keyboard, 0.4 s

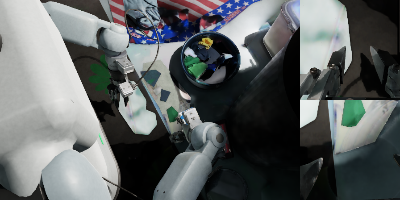R 134 1031 185, -10 96 26, 91 -1 42, 101. L -115 1013 277, 1 83 -55, -84 -30 -46, 35. Camera 1103, 0 96 29, 100 0 0

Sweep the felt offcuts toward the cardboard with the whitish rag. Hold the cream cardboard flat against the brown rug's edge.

esc
